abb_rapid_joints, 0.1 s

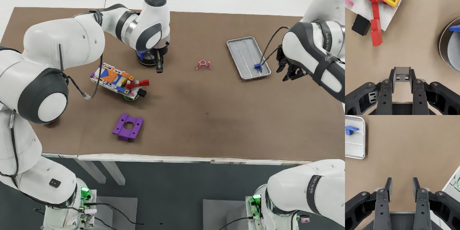R joints 14 -32 -11 -139 -6 107 74, 384 -384 248, 0 0 -100, -91 -41 0, 37. L joints -24 12 -15 -112 3 124 -133, 490 66 114, -1 -1 -100, 99 11 -1, 27. Camera -181 9 1031, 44 0 -90, 3 -100 2
T_ROB_R: MoveAbsJ [14.5,-32.4,-10.6,-139.1,-5.6,107.3,74.3], vmax, fine, tool0;
T_ROB_R: g_MoveTo 36.8;
T_ROB_L: MoveAbsJ [-24.0,11.8,-15.2,-112.5,3.1,124.4,-133.4], vmax, fine, tool0;
T_ROB_L: g_MoveTo 27.1;

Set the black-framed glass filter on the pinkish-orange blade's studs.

T_ROB_R: g_MoveTo 37.1;
T_ROB_L: MoveAbsJ [-19.9,2.9,-14.6,-118.2,0.4,121.4,-119.9], vmax, fine, tool0;
T_ROB_L: g_MoveTo 0.4;
